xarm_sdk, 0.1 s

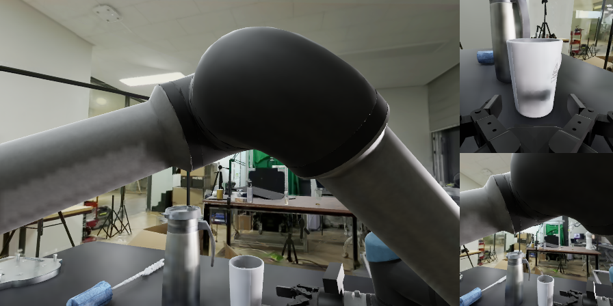R 623 -196 54, 14 98 -15, 99 -14 0, 85. Camera 91 -325 350, 91 41 8, 41 -91 1
arm.set_servo_cartesian([623.4, -195.7, 53.7, 179.5, -81.5, 82.4])
arm.set_gripper_position(849)

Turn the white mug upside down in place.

arm.set_servo_cartesian([629.1, -150.3, 46.9, 181.5, -85.6, 80.4])
arm.set_gripper_position(850)
